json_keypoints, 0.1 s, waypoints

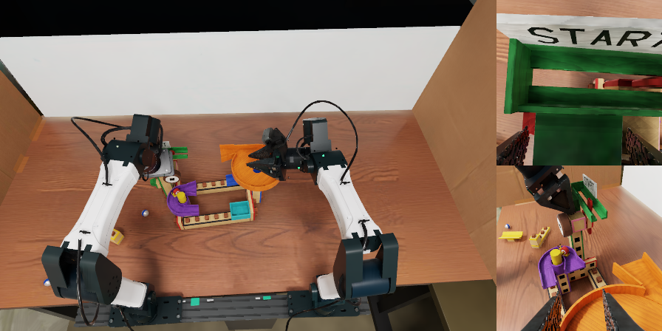R 317 -65 301, 20 94 -29, 98 -21 0, 29. L 346 214 241, 48 8 -87, 12 -99 -2, 66. Camera -150 -30 964, 56 -2 -83, -4 -100 0
{"right": {"points": [292.3, -177.0, 335.4, 292.6, -59.4, 301.1, 340.9, -70.0, 301.1]}, "left": {"points": [288.4, 205.3, 345.9, 350.9, 171.9, 240.0, 340.9, 256.9, 241.9]}}

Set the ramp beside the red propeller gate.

{"right": {"points": [292.3, -176.5, 335.9, 292.6, -59.2, 301.0, 340.4, -69.5, 300.9]}, "left": {"points": [272.8, 203.6, 379.6, 337.2, 170.5, 274.7, 328.2, 256.0, 277.4]}}
